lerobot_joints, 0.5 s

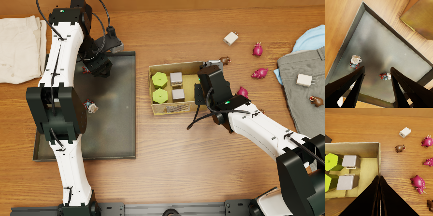R joints 25 95 51 -8 15 17, 386 -117 90, 66 2 -75, 5 -100 1, 4. L joints 0 135 126 -83 9 55, 450 223 100, -3 -16 -99, -82 -56 11, 57. Camera 17 29 898, 34 0 -94, -2 -100 -1
{"right_j1.pos": 24.9, "right_j2.pos": 94.5, "right_j3.pos": 50.8, "right_j4.pos": -7.9, "right_j5.pos": 15.0, "right_j6.pos": 17.2, "right_grip.pos": 4, "left_j1.pos": -0.3, "left_j2.pos": 134.6, "left_j3.pos": 126.5, "left_j4.pos": -83.2, "left_j5.pos": 8.8, "left_j6.pos": 55.4, "left_grip.pos": 61}

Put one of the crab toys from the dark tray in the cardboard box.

{"right_j1.pos": 24.9, "right_j2.pos": 94.5, "right_j3.pos": 50.8, "right_j4.pos": -7.9, "right_j5.pos": 15.0, "right_j6.pos": 17.2, "right_grip.pos": 0, "left_j1.pos": 6.2, "left_j2.pos": 138.0, "left_j3.pos": 130.7, "left_j4.pos": -81.3, "left_j5.pos": 8.6, "left_j6.pos": 78.4, "left_grip.pos": 62}
